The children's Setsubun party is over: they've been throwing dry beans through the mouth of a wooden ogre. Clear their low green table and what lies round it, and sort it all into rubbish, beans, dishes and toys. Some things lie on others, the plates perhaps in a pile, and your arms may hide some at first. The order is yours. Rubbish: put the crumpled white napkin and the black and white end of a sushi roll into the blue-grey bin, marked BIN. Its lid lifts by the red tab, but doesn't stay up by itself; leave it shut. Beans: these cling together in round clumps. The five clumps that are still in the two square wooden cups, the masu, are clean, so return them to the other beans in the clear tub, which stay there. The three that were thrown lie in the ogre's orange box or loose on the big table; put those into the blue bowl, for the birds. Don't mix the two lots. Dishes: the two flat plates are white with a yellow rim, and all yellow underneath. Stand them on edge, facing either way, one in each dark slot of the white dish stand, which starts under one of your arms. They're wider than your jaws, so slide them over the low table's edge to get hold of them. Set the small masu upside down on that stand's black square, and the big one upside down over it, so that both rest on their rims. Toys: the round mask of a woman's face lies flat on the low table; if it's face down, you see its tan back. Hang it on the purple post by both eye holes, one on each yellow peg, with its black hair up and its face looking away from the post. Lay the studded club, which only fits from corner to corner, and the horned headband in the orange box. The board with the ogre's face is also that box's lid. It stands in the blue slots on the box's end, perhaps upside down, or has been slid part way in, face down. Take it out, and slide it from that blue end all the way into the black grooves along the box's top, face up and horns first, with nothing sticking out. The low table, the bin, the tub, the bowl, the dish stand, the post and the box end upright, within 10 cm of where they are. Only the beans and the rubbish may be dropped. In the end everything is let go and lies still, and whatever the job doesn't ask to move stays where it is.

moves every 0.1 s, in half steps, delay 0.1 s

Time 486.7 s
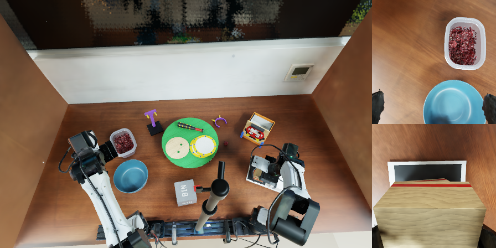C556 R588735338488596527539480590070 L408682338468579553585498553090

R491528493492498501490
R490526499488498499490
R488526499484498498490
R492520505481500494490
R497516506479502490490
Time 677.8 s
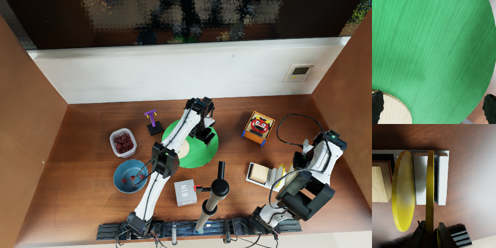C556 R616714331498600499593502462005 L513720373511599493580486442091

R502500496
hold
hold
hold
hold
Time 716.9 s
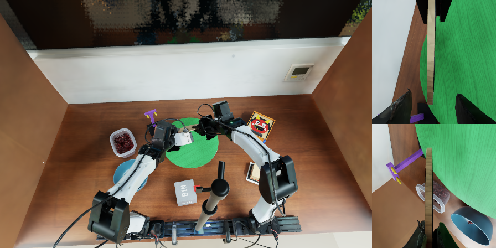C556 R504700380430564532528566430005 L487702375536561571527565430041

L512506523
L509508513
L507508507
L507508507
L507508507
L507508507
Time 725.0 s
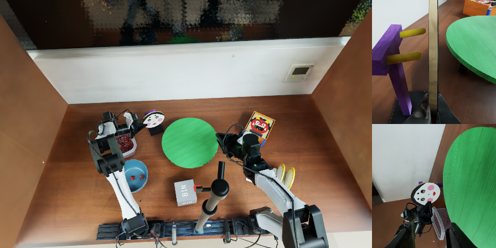C556 R531700368441535573521594473025 L442724402587526541543498410005

L500494502
hold
hold
hold
hold
L502496500
L502496500
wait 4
L499500506
L495502511
L494502517502500500496
L494510517
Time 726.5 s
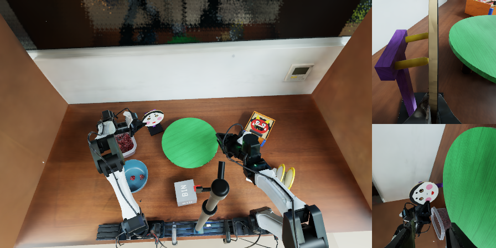C556 R531700368441535573521594473025 L441722404587527542543501410005

L495518515
L495520515495500494496
L495524515495500494496
L495526515493500495496
L495524513493500495496
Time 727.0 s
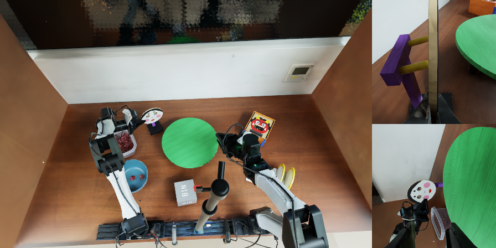C556 R531700368441535573521594473025 L440721407586528543543504410005

L497520508493502493496
L499518506493502493496
L499514506
L500512504
L500512502
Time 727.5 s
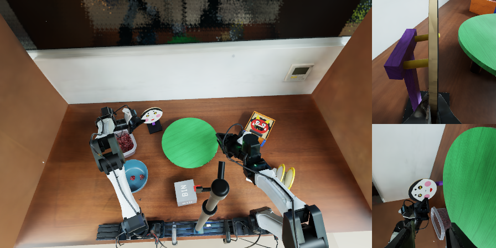C556 R531700368441535573521594473025 L439723408586528542544501410005

L500512502
L500512502
L502512500
L502510498
L500508498
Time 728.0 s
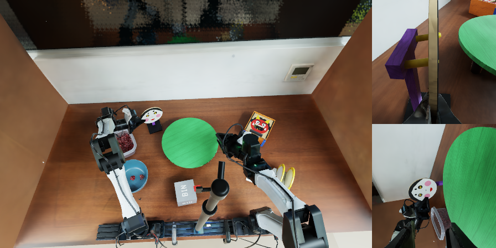C556 R531700368441535573521594473025 L439723409587526542543501410005

L500506498
L498506500
L498504500
hold
hold
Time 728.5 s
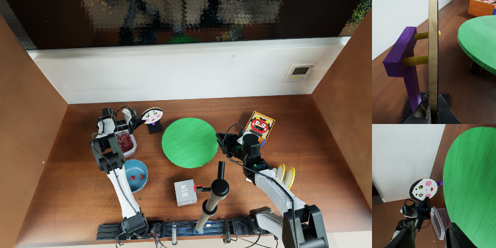C556 R531700368441535573521594473025 L439724409587526541543501410005

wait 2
L496502504
L495504509
L493504509
L495506509
L493504509
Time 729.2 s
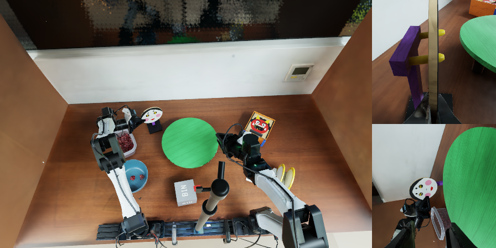C556 R531700368441535573521594473025 L439724410587526541543500410005

L493504509
L495500509
L497498506
L496498502
hold
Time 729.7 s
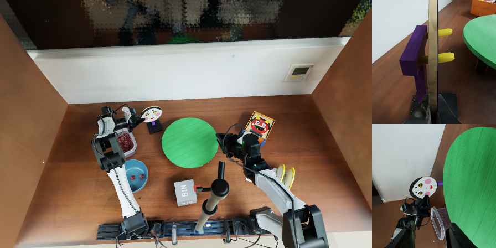C556 R531700368441535573521594473025 L438724412587526541543501409005

hold
hold
hold
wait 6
L500500500500500502518
L500500500500500502518
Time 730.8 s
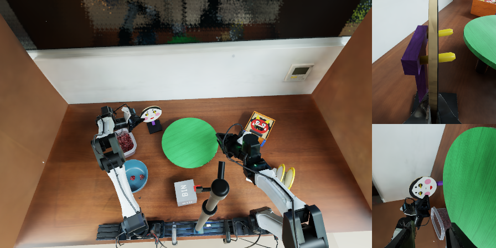C556 R531700368441535573521594473025 L438724412587526541543500410007

L500500500500500502513
hold
hold
hold
hold
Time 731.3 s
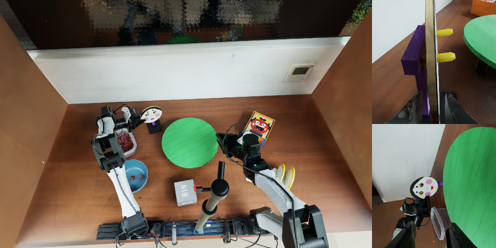C556 R531700368441535573521594473025 L438724412587526541543501410022

hold
hold
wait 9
R518480500506500481535 L486498497500498500538
R538460500512500463535 L471496495500498500538
R568440501520498438516 L457490490502498502517
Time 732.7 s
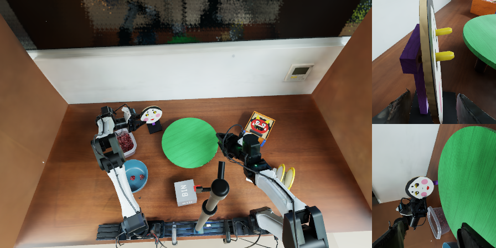C556 R532702366443540571525591468051 L437724411587527541543499410051

R591424505529496421500 L451490489504498504500
R610428497525492409500 L452486482505496506500
R622436492519488402500 L456478478503494510500
R628434490513484400500 L452450458480482518500
R631432485508480399500 L444414441460472526500
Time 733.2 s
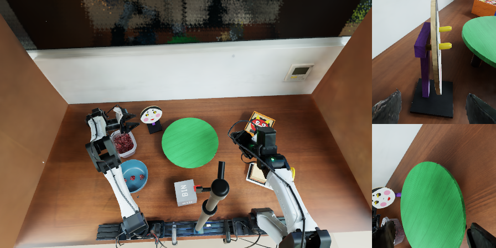C556 R553695362466563570564570468059 L428721407585530543546495411059

R627428480505478401500 L460376419445454533500
R622430476501478403500 L475362410441442538500
R604434476498480416500 L502378393439428536500
R590440475497484424500 L515402386439418534500
R570460475492486438500 L524432371444406527500
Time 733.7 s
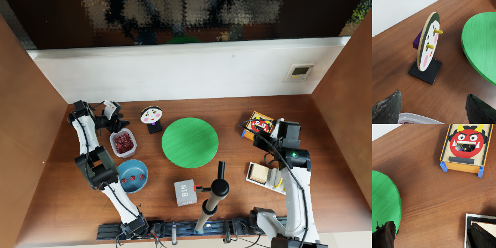C556 R576683355498574567593526474059 L422696389560560553573486433059

R558476474487490447500 L529448365454398526500
R539484484491492465500 L514464356468392521500
R524484496496494476500 L496472356480390520500
R514484501499496486500 L478488372489398515500
R508486501499498492500 L467500391495406511500
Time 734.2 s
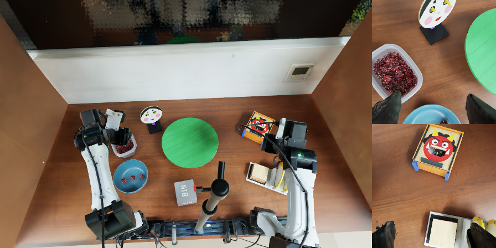C556 R583681351513577563598502478059 L430681361515578561599493485059

R506486503499498494500 L460510419497422508500
R506486503 L458514442499434506500
R504490504 L467514465498456504500
R502494502 L478514482498472502500
R502498500 L489514491498484502500
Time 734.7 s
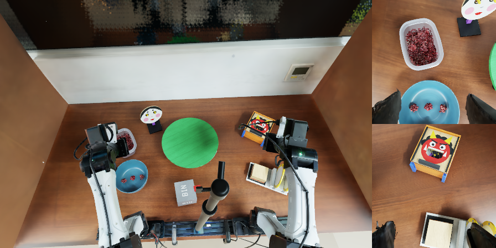C556 R584679351514577563598499479059 L426680347487577562597497524059

L493514493498490502500
L495514494498492502500
L497512494498494502500
L498506496
hold
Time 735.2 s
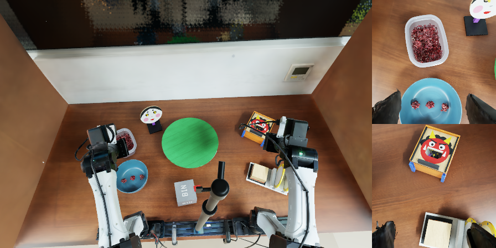C556 R584679351514577562598498479059 L425682346484578560596497529059

hold
hold
hold
hold
hold
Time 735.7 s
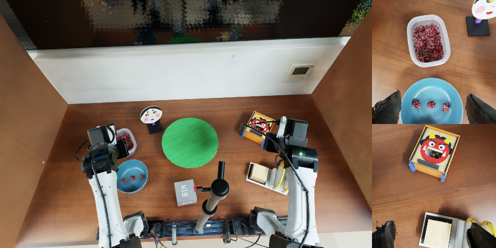C556 R584679351515577562598498479059 L424682346483578560595498530059

hold
hold
hold
hold
hold
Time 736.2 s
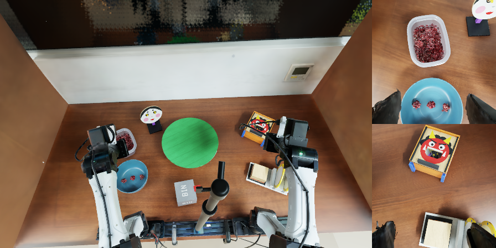C556 R584679351515577562598498479059 L424682346483578560595498530059

hold
hold
hold
hold
hold
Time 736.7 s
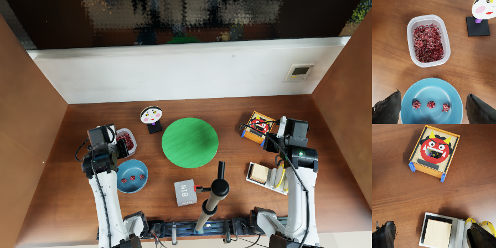C556 R584679351515577562598498479059 L424682346483578560595498530059

done
